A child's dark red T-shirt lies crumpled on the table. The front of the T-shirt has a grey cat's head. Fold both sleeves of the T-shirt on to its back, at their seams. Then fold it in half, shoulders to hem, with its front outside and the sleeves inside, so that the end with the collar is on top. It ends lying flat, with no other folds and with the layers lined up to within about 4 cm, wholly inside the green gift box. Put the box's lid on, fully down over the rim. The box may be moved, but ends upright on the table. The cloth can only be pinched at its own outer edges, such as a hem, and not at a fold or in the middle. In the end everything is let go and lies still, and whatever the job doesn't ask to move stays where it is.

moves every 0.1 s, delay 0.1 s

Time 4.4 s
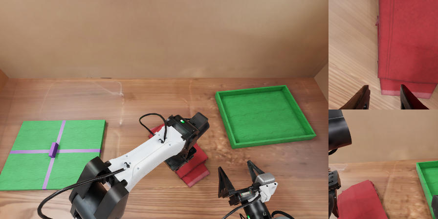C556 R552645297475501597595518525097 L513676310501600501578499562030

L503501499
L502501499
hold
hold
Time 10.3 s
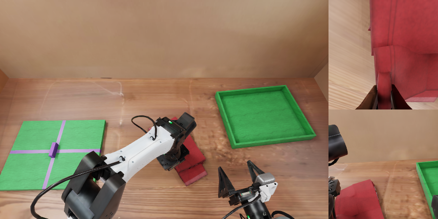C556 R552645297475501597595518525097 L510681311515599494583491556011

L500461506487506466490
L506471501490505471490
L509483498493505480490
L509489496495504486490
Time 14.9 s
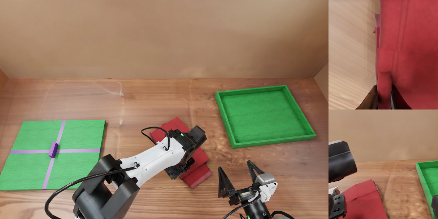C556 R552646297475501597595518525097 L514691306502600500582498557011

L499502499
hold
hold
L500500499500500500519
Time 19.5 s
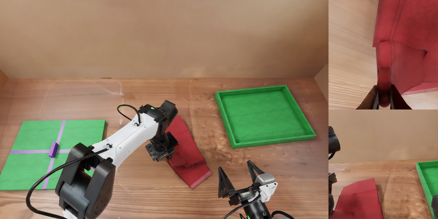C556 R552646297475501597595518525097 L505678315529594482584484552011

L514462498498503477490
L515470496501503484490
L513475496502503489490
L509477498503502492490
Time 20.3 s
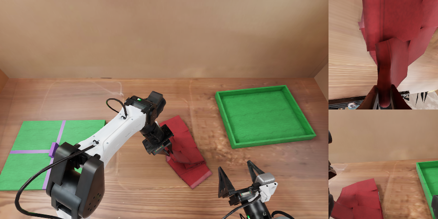C556 R552646297475501597595518525097 L507668316549584477580467551011

L502495498
L501501499
L500503499
L499503500
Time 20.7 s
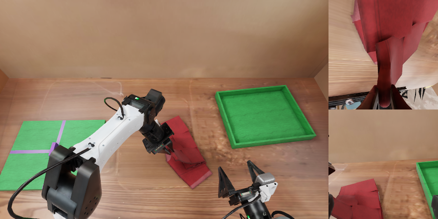C556 R552646297475501597595518525097 L508666316551583478579465551011

L499503499
L500503499
L500503499
L499503500
L499503500
L499503499
L500503499
L499503499
L499503500
L499503500
L500503499
L500503499
L499503499
R500500500500500500460 L493501501503505503490
R500500500500500500460 L487499502506510506490
R500500500500500500461 L476496505513523512490
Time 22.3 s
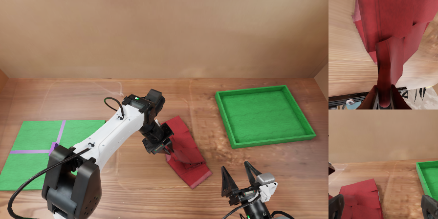C556 R552646297475501597595518525067 L507666315549584477580466550011

R500500500500500500478 L468492512520534516490
R499496500501500497490 L464494517524543519490
R497491501502500495500 L462498519524548523490
R496486501503500492500 L463499520523551526490
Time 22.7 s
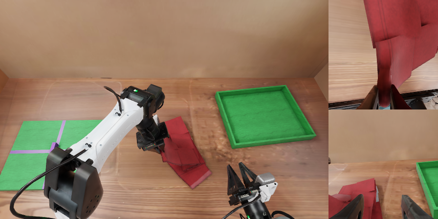C556 R552646297474502597595518525037 L498662315529593478595475520011

R496480501504501490500 L467498521522552528490
R498475501506502489500 L472494523521553529490
R499476502507502488500 L473491525519552531490
R500477503506503488500 L475486528517552533490
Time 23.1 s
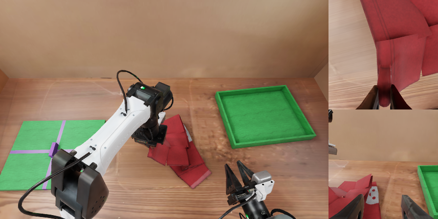C556 R549642297473503596596510527037 L489661318498600492595499469011

R499477503506502488500 L476482530515551536490
R498475503506502488500 L478475531513550538490
R498475503507503488500 L480470531511549539490
R496473503507503487500 L482460532509549540490
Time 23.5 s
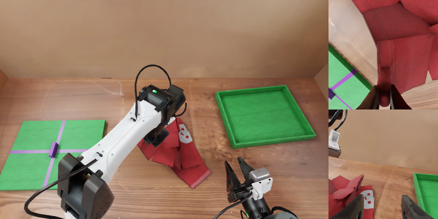C556 R548638298473502596596498527037 L483657325470594516565532431011

R497472504507503486500 L485451532507548541490
R497468506508504483500 L489435532505548539490
R495465507509504481500 L492424532504548538490
R492463507510504479500 L496413527504547531490
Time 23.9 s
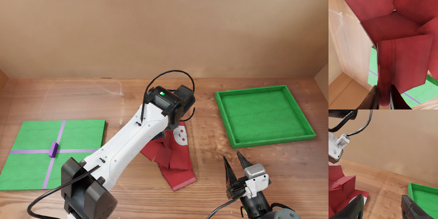C556 R545631299472501596595484528037 L479645333453579540512550415011

R492463508510505479500 L499406520504545526490
R492465508510505479500 L498396509508539519490
R493467508509506480500 L496392502512534514490
R494470507508506482500 L491396494516526511490
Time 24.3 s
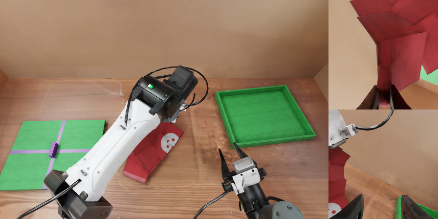C556 R541621301472500596589463526037 L480622341461567562467553422011

R494472507508505483500 L488401489517520508490
R494473506508505484500 L485405485519515506490
R491473506508505485500 L484406483522512503490
R489473505507504485500 L485409481523511501490
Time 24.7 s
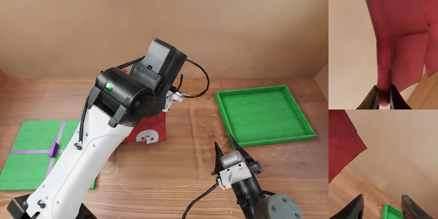C556 R536614304473498596581445522037 L478591340476552582450566444011

R489473506507505485500 L485411479523510501490
R490472505507505486500 L488418478521509500490
R490472504508505486500 L491426479520508500490
R493473502507505489500 L495441482517507499490
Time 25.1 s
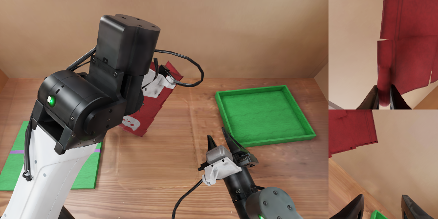C556 R531608305474498596572433518037 L475567337484532593447577465011

R496475501506504491500 L496454484513506499490
R500481501505504495500 L496468486509505500490
R502487500504503497500 L496476488507503499490
R501491500502502499500 L497485491504502500490
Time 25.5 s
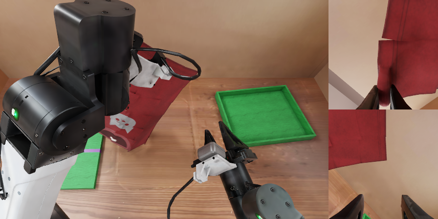C556 R529604306475496597567427514037 L474559335488523597447581474011

R501492499 L498489492
R500491499 L498489492
R500491499 L498489492
R501493500 L497489493
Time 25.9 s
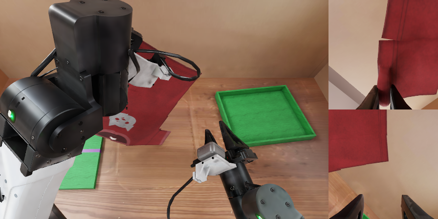C556 R530603306476496597567427513037 L475558335489523597446580475011

R501496500 L497490493
R500498500 L497491494
L497493496
L498497499
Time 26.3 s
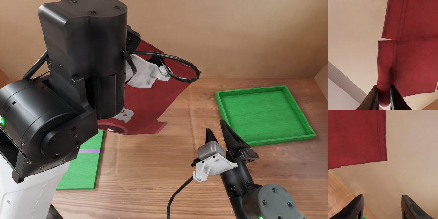C556 R530602306477495597567427512037 L474556333490521597446581477011

L500500501
L501502501
L501503502
L501503502
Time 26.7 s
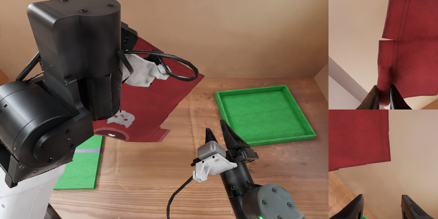C556 R530602306477495597567427512037 L474555332490520598447582478011

L501503502
L501503502
L501503502
L501503502
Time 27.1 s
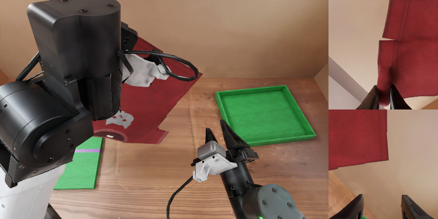C556 R530602306477495597567427512037 L474555332490520598447582478011

L501503502
L501503502
L501503502
L501503502
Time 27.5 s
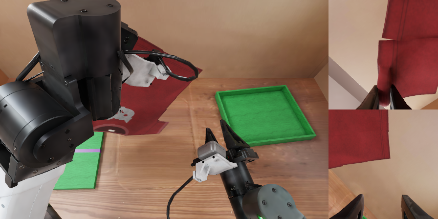C556 R530602306477495597567427512037 L474555332490520598447582478011

L501503501
L501503501
L501503501
hold
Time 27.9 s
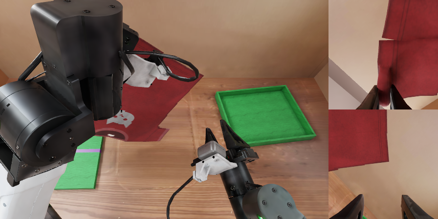C556 R530602306477495597567427512037 L474555333490520597446581477011

hold
hold
L499498499
L499498499
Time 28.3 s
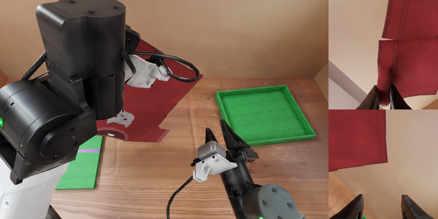C556 R530602306477495597567427512037 L474556333490521597446581477011

L499497499
L499497499
L499497499
L499497499
